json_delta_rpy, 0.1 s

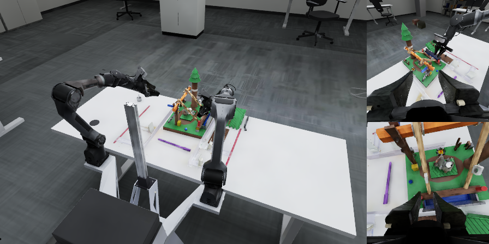R 432 -88 116, 0 53 -85, 99 -11 -7, 28. L 322 132 278, 63 -58 -52, -68 -73 0, 59. Camera -614 -423 926, 72 31 -62, 38 -92 -1

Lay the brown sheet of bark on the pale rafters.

{"right": {"position": {"x": -3.2, "y": -11.0, "z": 0.6}, "rotation": {"roll": -2.8, "pitch": 2.3, "yaw": -6.4}}}
